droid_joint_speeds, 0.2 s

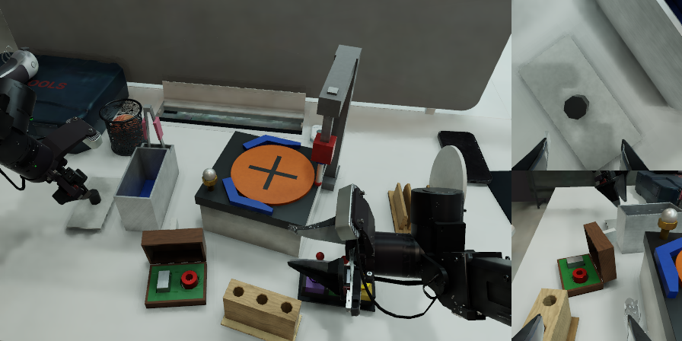R joints 14 95 46 13 -71 -36, 306 -67 136, 3 98 -20, 100 -3 1, 49. L joints 13 98 71 -39 15 40, 396 347 80, 39 -17 -90, -49 -87 -5, 46. Camera -26 -71 606, 70 15 -70, 20 -98 0

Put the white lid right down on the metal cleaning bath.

[0.00, 0.00, 0.00, 0.00, 0.00, 0.00, 0.43, 0.07, 0.22, 0.16, -0.05, 0.11, 0.15, 0.48]
